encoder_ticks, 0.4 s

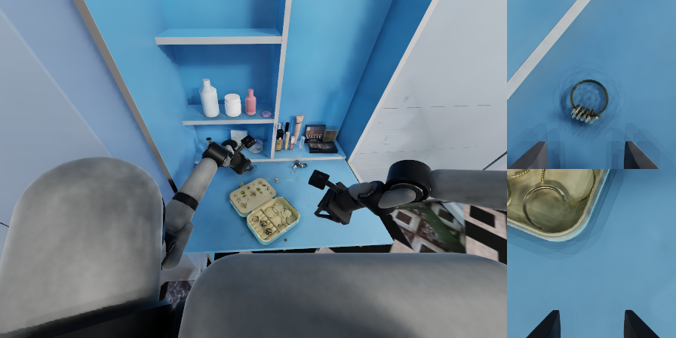R joints -45 81 -74 -137 46 37 -4, 348 -142 89, 25 39 -89, 84 -54 0, 29. L joints -11 19 -17 -102 -13 50 -49, 599 83 26, 39 -51 -76, -78 -63 2, 33. Torso joints 520. Base. Camera 62 61 563, 70 0 -72, 0 -100 0
1534,2966,1211,490,2571,2465,1998,29,1923,2264,1851,890,1899,2613,1485,33,520,0,0,2048

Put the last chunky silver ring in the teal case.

1534,2966,1211,490,2571,2465,1998,28,1920,2256,1851,909,1899,2601,1485,34,520,0,0,2048
